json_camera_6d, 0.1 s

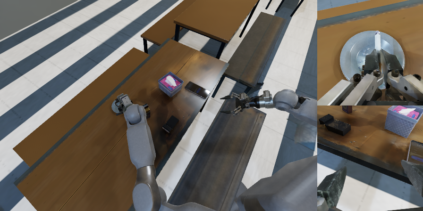R 370 -2 920, -83 9 55, 14 -93 35, 81. L -238 -18 999, -44 -21 87, 82 -50 29, 7. Camera 1225, 0 -52 -85
{"right": {"position": [0.370, -0.002, 0.920], "rotation": [-0.543, -0.370, -0.754, 0.140, -0.925, 0.353], "gripper": 0.081}, "left": {"position": [-0.238, -0.018, 0.999], "rotation": [-0.373, -0.842, -0.390, 0.816, -0.498, 0.294], "gripper": 0.007}}

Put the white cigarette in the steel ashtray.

{"right": {"position": [0.312, 0.009, 0.925], "rotation": [-0.597, -0.217, -0.772, -0.074, -0.944, 0.323], "gripper": 0.081}, "left": {"position": [-0.252, -0.013, 1.023], "rotation": [-0.369, -0.851, -0.374, 0.818, -0.488, 0.304], "gripper": 0.007}}
